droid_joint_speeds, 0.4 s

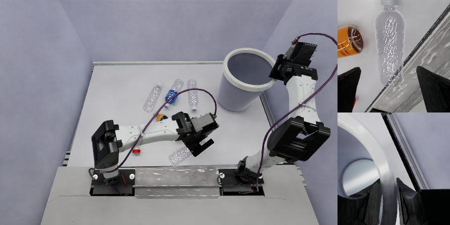R joints -22 93 91 -34 0 1, 427 -470 265, 75 -31 -59, -37 -93 1, 20. L joints -72 104 87 -53 -5 -14, 127 -60 131, 19 -31 -93, -84 -54 1, 86. Camera -113 42 851, 49 0 -87, -1 -100 0

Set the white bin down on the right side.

[-0.01, -0.01, -0.01, 0.01, -0.02, -0.01, 1.00, -0.01, -0.01, -0.01, 0.00, -0.01, -0.01, 0.00]
